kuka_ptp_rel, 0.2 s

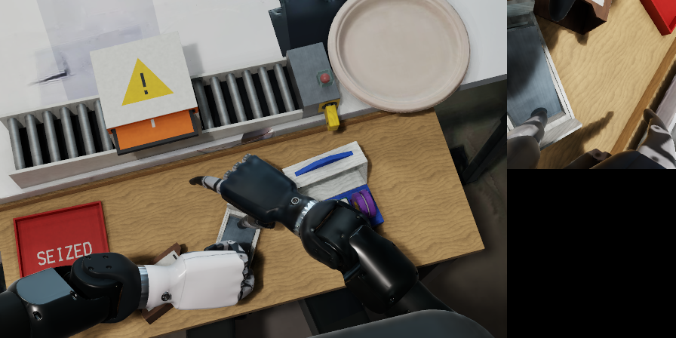R joints -31 -3 24 17 -64 -6 19, 448 75 -16, 12 51 -85, 65 61 45, 84, tips -21 62 178, -19 162 184, -23 86 125, -40 84 125, -57 84 117. L joints -66 46 -100 -4 85 -6 23, 356 74 5, 39 -24 -89, -47 -88 3, 62, tips 21 83 170, 21 164 175, 26 105 118, 46 107 114, 62 108 107. Camera 123 74 1121, 31 -5 -95, -17 -99 0

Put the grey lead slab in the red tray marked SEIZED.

R: PTP_REL {A1 0.11, A2 -0.07, A3 0.00, A4 -0.11, A5 -0.24, A6 -0.05, A7 -0.46}
R: GRIP(89.4)
L: GRIP(66.0)
